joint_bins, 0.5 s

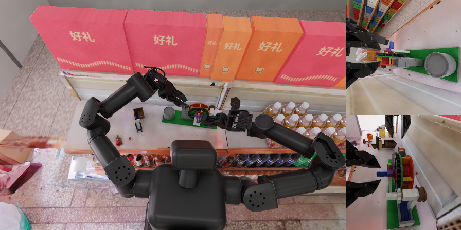R joints -125 -75 125 -131 -166 18 -28, 399 -84 123, 31 66 -68, -5 -70 -71, 29. L joints -88 44 -64 -101 -131 -51 63, 472 25 194, -6 -74 -67, 100 -6 -2, 28. Camera -167 46 1088, 53 3 -85, 8 -100 1

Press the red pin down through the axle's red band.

128 128 128 128 128 128 128 75 202 214 170 109 152 193 135 66
